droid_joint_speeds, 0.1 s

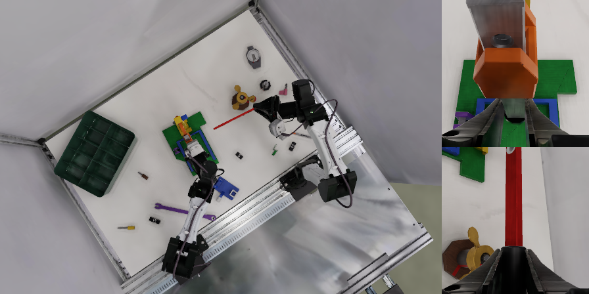R joints -17 75 63 -50 -66 -109, 323 -259 247, 46 81 -36, 70 -8 71, 20. L joints -51 99 54 23 -42 -16, 369 17 152, 95 -12 -28, -12 -99 2, 16. Camera 205 -15 1425, 6 -4 -100, -56 -83 0

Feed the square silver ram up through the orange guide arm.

[0.00, 0.00, 0.00, 0.00, 0.00, 0.00, 1.00, 0.00, 0.00, 0.00, 0.00, 0.00, 0.00, 0.88]
